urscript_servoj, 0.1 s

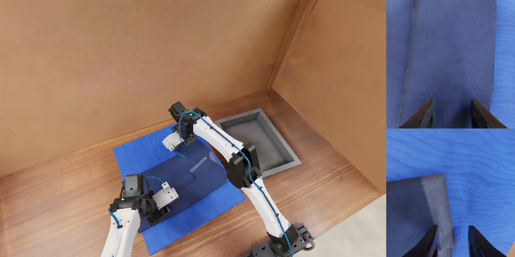R joints 17 145 141 -65 0 -92, 549 -82 107, 34 11 -93, 88 31 36, 26. L joints -17 91 59 -45 26 61, 282 88 110, 8 -49 -87, -99 -16 1, 32. Camera 30 85 905, 55 -25 -80, -41 -91 0
servoj([0.3018, 2.5289, 2.4671, -1.1300, -0.0006, -1.6119]) # right
rq_move(186) # right
servoj([-0.2891, 1.5893, 1.0308, -0.7798, 0.4591, 1.0667]) # left
rq_move(169) # left

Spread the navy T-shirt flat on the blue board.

servoj([0.3014, 2.5253, 2.4369, -1.1179, 0.0105, -1.6168]) # right
rq_move(214) # right
servoj([-0.2930, 1.6009, 1.0327, -0.7813, 0.4587, 1.0720]) # left
rq_move(167) # left
